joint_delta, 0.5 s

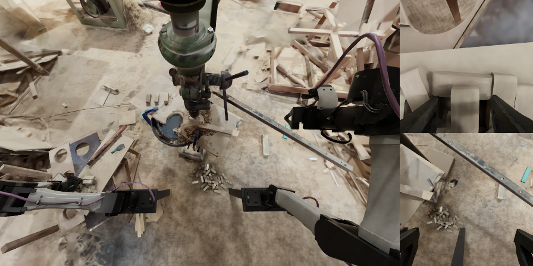R joints -13 74 90 -80 -6 -11, 271 -353 300, 45 1 -89, -1 -100 -1, 90. L joints 83 154 81 0 6 20, 71 766 -193, 15 28 -95, 89 -46 0, 48. Camera 64 3 720, 35 -1 -94, -1 -100 1

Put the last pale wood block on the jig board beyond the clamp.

L500503506501506506501
